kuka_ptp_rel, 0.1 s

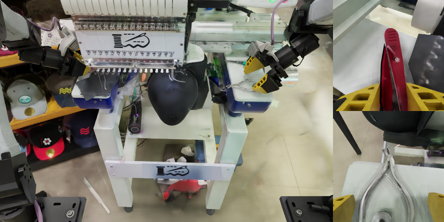R joints -5 133 95 -62 -46 -106, 408 -229 26, -5 72 -69, 99 10 3, 75. L joints 15 135 89 -28 55 67, 489 301 18, 37 -75 -54, -88 -47 4, 25. Camera -193 33 510, 69 0 -72, 0 -100 0

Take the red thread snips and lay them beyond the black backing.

R: PTP_REL {A1 -0.02, A2 -0.02, A3 0.06, A4 -0.14, A5 0.03, A6 -0.09}
R: GRIP(76.1)
L: PTP_REL {A1 -0.03, A2 -0.07, A3 -0.01, A4 0.11, A5 -0.08, A6 -0.13}
L: GRIP(0.0)
